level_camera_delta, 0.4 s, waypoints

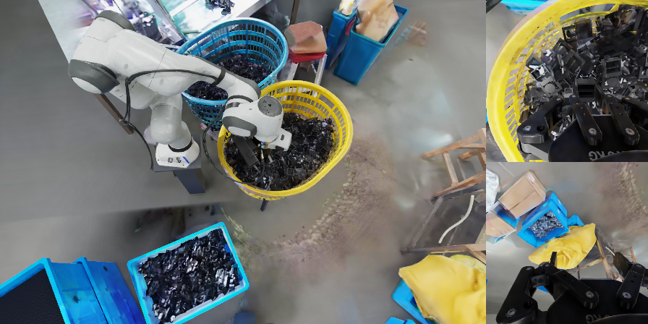R 407 714 -339, 46 88 7, -10 -2 99, 88. L 76 867 397, 0 100 0, -47 0 88, 30. Camera 1688, 0 92 40, 100 0 0

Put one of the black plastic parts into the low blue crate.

L448458419500513500471
